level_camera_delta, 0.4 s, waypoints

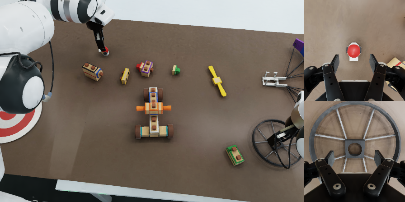R 450 815 300, 0 100 0, 92 0 39, 76. L -223 794 739, 2 100 1, 19 1 -98, 67. Camera 859, -1 87 49, 100 1 0

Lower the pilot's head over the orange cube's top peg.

R500500500500500500501 L502525500500500499499
